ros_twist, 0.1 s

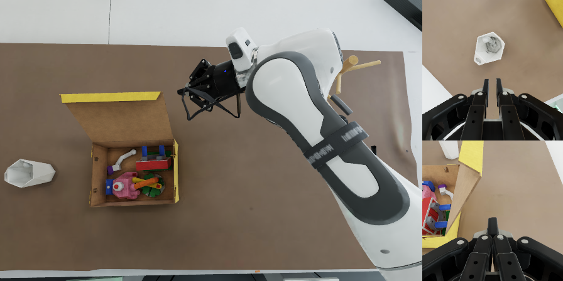R 669 61 222, -2 82 -57, 100 3 0, 0. L 414 545 253, 10 8 -99, -60 -79 -12, 14. Camera 462 0 751, 15 -2 -99, 1 -100 2

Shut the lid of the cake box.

right_twist: {linear: {x: 0.000, y: 0.003, z: -0.005}, angular: {x: 0.00, y: 0.00, z: 0.00}}
right_gripper: {position: 0.000}
left_twist: {linear: {x: -0.011, y: 0.022, z: -0.022}, angular: {x: -0.06, y: 0.14, z: 0.06}}
left_gripper: {position: 0.014}
